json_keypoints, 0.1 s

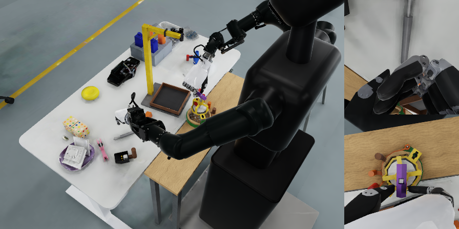R 329 6 168, -27 0 -96, 6 100 -2, 20, tips -15 123 191, -16 171 200, -26 128 150, -48 134 143, -69 139 137. L 495 280 70, -14 -34 -93, 93 -37 -1, 35, tips 58 127 193, 60 185 201, 60 135 146, 80 139 136, 101 145 128. Camera -145 775 1143, 40 -48 -78, -77 -64 0
{"right": {"points": [360.7, 5.5, 283.3, 327.3, -14.5, 168.0, 329.9, 25.7, 167.3], "thumb": [-14.7, 123.0, 191.1], "index": [-16.3, 171.2, 200.0], "middle": [-26.3, 127.5, 149.7], "ring": [-47.7, 133.9, 143.5], "little": [-68.8, 139.3, 137.3]}, "left": {"points": [512.3, 320.2, 181.6, 520.7, 269.2, 69.8, 469.6, 289.9, 70.2], "thumb": [57.5, 127.1, 192.6], "index": [60.0, 184.9, 201.5], "middle": [59.8, 135.4, 146.1], "ring": [79.7, 139.3, 136.2], "little": [100.6, 144.6, 128.3]}}

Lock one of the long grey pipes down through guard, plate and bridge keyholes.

{"right": {"points": [360.9, 5.8, 283.3, 327.4, -17.2, 168.0, 330.3, 28.8, 167.2], "thumb": [-14.6, 123.9, 190.9], "index": [-16.3, 170.5, 199.9]}, "left": {"points": [516.7, 317.1, 169.4, 523.9, 271.2, 55.6, 475.4, 292.2, 56.4], "thumb": [57.5, 126.2, 192.7], "index": [60.0, 185.7, 201.5]}}
